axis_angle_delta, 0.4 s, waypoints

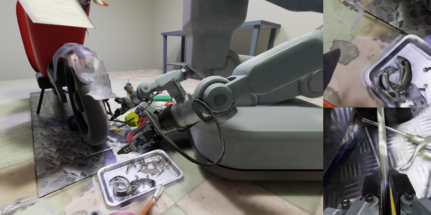R 499 -178 89, 74 -13 -66, -31 -94 -16, 11. L 301 330 227, 79 -21 -57, -26 -97 0, 101. Camera 196 767 497, -1 -94 -33, -100 1 0

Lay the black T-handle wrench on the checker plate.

right position: 2.5 3.2 -4.9; rotation: 0.38 -0.14 0.91 7.3; gripper: 0.0
